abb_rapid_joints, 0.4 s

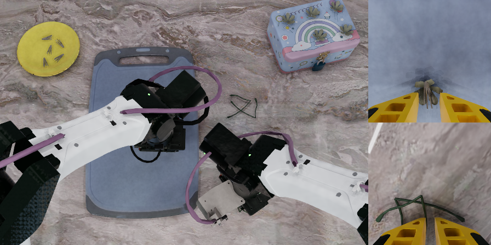R joints 48 95 49 -42 0 -77, 177 -110 16, 2 1 -100, 82 57 3, 8. L joints -44 110 74 -46 -7 -43, 283 56 35, 17 0 -99, -2 -100 -1, 19. Camera -1 -10 871, 36 2 -93, 1 -100 -2
T_ROB_R: MoveAbsJ [48.0,94.8,49.0,-42.3,0.2,-76.8], vmax, fine, tool0;
T_ROB_R: g_MoveTo 8.3;
T_ROB_L: MoveAbsJ [-44.1,110.4,73.9,-45.7,-6.9,-42.8], vmax, fine, tool0;
T_ROB_L: g_MoveTo 19.3;

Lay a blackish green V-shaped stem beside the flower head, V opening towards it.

T_ROB_R: MoveAbsJ [48.1,96.5,48.1,-41.2,0.2,-76.7], vmax, fine, tool0;
T_ROB_R: g_MoveTo 0.0;
T_ROB_L: MoveAbsJ [-41.4,106.2,80.0,-55.5,-6.5,-40.1], vmax, fine, tool0;
T_ROB_L: g_MoveTo 19.1;
